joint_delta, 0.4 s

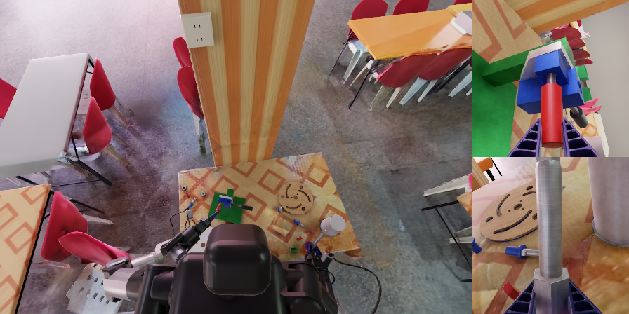R joints 42 -45 21 -93 -54 -38 -82, 172 -423 84, 92 -13 -38, -25 -92 -31, 27. L joints -9 55 -62 -100 60 -30 45, 330 93 153, 75 -64 -18, -9 -37 93, 20. Camera 37 -32 1314, 48 2 -88, 0 -100 -2

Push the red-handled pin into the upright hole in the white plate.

R500500500500500500500473 L498497498507497497496480
